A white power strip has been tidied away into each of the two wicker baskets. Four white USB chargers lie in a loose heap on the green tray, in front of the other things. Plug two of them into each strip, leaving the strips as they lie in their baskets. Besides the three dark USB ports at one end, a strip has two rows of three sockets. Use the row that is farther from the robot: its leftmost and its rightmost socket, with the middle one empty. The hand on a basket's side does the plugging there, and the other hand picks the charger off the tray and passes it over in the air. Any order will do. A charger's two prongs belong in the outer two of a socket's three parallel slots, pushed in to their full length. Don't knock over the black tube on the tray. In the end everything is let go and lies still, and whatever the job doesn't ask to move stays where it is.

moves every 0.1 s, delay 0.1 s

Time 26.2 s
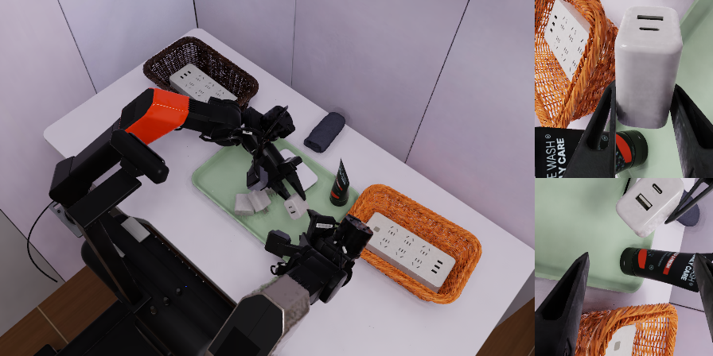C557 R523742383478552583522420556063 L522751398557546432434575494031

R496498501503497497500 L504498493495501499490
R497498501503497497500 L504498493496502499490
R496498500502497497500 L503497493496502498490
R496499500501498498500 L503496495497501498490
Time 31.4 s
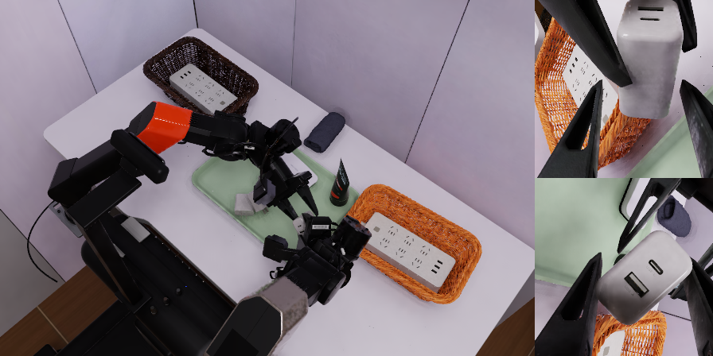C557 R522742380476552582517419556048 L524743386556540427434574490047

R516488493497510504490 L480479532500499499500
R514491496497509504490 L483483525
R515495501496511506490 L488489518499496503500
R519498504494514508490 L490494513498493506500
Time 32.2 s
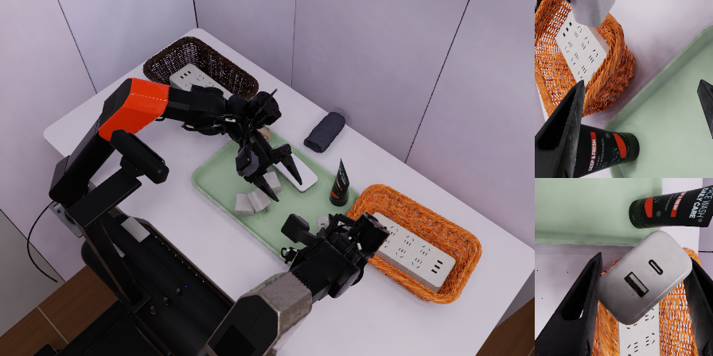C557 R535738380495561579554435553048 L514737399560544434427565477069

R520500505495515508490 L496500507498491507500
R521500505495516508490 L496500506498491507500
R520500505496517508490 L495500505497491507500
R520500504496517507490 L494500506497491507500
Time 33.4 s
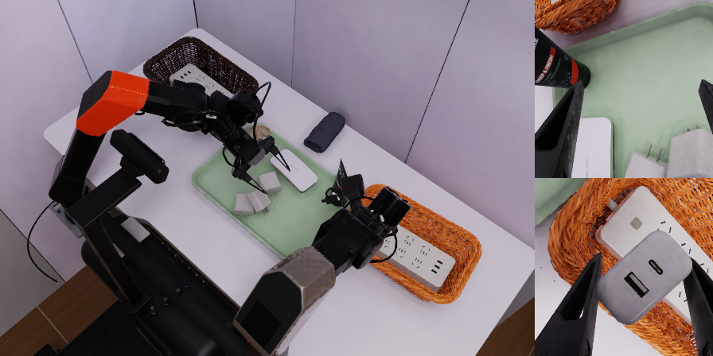C557 R557738382526574562594466502047 L509739406569556454429538440070

R519504502500518505490 L492501505497490505500
R519505502500517505490 L492500505497490505500
R519506501500518504490 L493499505497491504500
R519507501500518504490 L493499505497490504500
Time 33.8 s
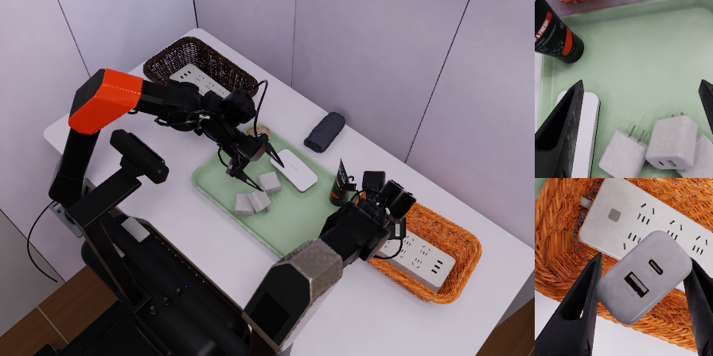C557 R564740382535577553593473476047 L506740409570560462436529429070

R519506502501518503490 L492501506497490505500
R519505502502518502490 L492500505496490504500
R519506501502518502490 L492500506496490504500
R519506501502518502490 L491500506497490503500
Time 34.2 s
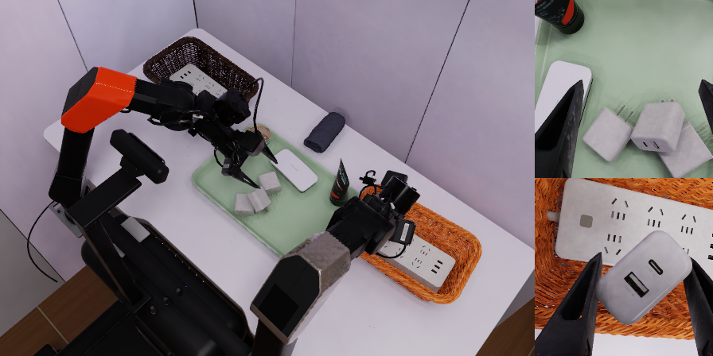C557 R572743381546578542583479448047 L503741412571564470448519417070

R519505501503518502490 L491500506497490503500
R518505501503518501490 L491499505497490503500
R518505500503518501490 L492499506497489503500
R517505501504518500490 L491499506497489503500
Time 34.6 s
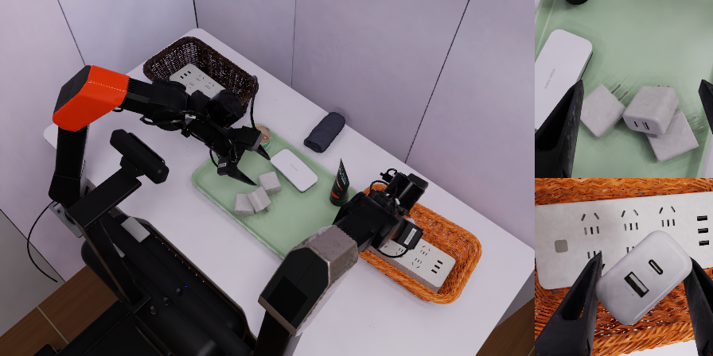C557 R578744380553578533568484428047 L500741415572566478459514410070

R518505500504519500490 L490500506496490503500
R517505500505518500490 L490501506496490502500
R517504500505518499490 L490501507497489502500
R516504499505518499490 L490500507497489502500
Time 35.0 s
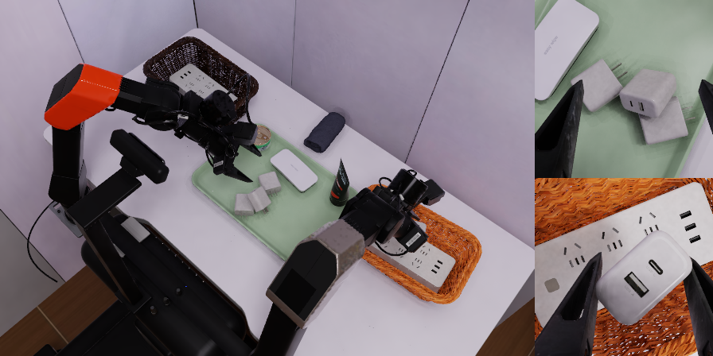C557 R584746379560577522545490411047 L496742417572568486474507404070

R517507500505517498490 L491498506497490501500
R518510499505517498490 L491499506497490501500
R514514500503511499490 L493499504498493501500
R510515500501504499490 L496499502499496500500
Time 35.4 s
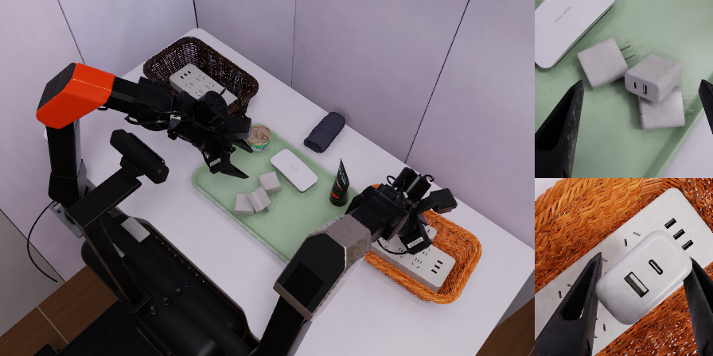C557 R591749379566574512521496402047 L492742420571570494490502401070

R508513499500503499490 L497500501
R507512497 L498500501499498500500
R507509498 L499499501
R506509497500502500490 L499499501500498500500
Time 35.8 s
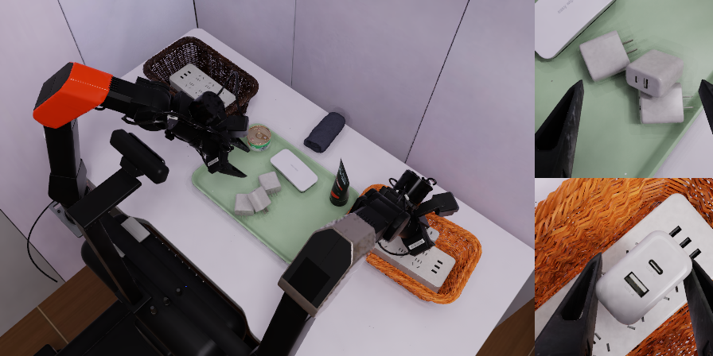C557 R593753379567573510519497402047 L491742421571570495493501400070

R506509497 L499499501
R506509498 L499500500499498500500
R505508498500502500490 L499500501
R504505498
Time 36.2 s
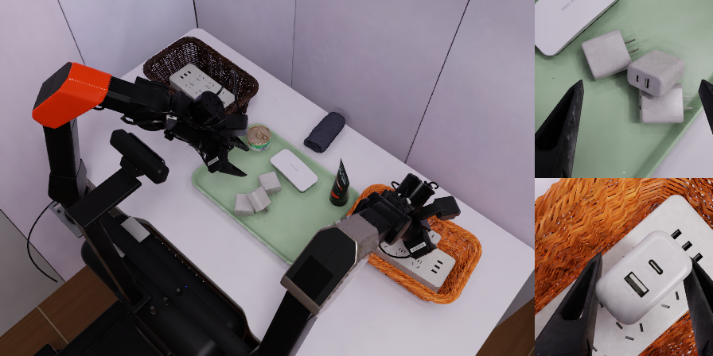C557 R594755379567573510518497402047 L491742421571570497495500400070

R503503498
R503501498
R502501498
R502501498
R502501498
R502500499
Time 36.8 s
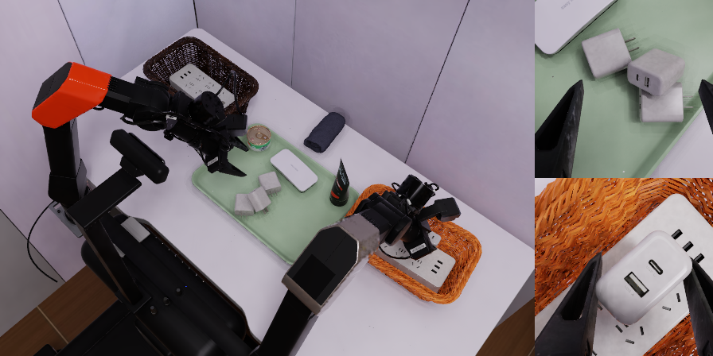C557 R594756379567573509517497401047 L491742421571570497495500400070

hold
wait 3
R501504499
R502507498
R501509498500500501490
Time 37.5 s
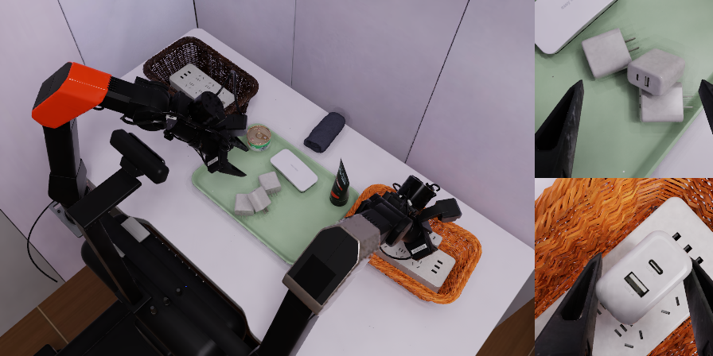C557 R595757378568573509516497401047 L491742421571570497495500400070

R500508499
R500506500
R501504500
R501502499
